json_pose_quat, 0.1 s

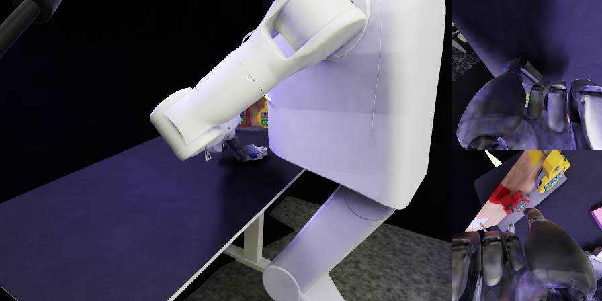R 531 -299 138, 27 -64 -72, -86 -50 12, 42, tips -48 -72 200, -44 -121 199, -21 -78 100, -1 -80 94, 19 -82 88. L 361 -59 26, -18 -30 -94, 87 -50 0, 66, tips -40 66 203, -40 146 202, -12 79 104, 7 80 96, 27 83 87. Camera -261 777 498, 57 -72 -40, -78 -62 0
{"right": {"position": [0.531, -0.299, 0.138], "rotation": [0.231, 0.814, -0.445, 0.292], "gripper": 0.042, "thumb": [-0.048, -0.072, 0.200], "index": [-0.044, -0.121, 0.199], "middle": [-0.021, -0.078, 0.100], "ring": [-0.001, -0.080, 0.094], "little": [0.019, -0.082, 0.088]}, "left": {"position": [0.361, -0.059, 0.026], "rotation": [0.087, 0.852, 0.493, -0.154], "gripper": 0.066, "thumb": [-0.040, 0.066, 0.203], "index": [-0.040, 0.146, 0.202], "middle": [-0.012, 0.079, 0.104], "ring": [0.007, 0.080, 0.096], "little": [0.027, 0.083, 0.087]}}

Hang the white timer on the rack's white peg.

{"right": {"position": [0.529, -0.295, 0.140], "rotation": [0.232, 0.813, -0.446, 0.293], "gripper": 0.045, "index": [-0.044, -0.120, 0.199], "middle": [-0.021, -0.078, 0.099], "little": [0.019, -0.083, 0.088]}, "left": {"position": [0.362, -0.058, 0.048], "rotation": [0.086, 0.851, 0.495, -0.153], "gripper": 0.057, "little": [0.027, 0.082, 0.087]}}
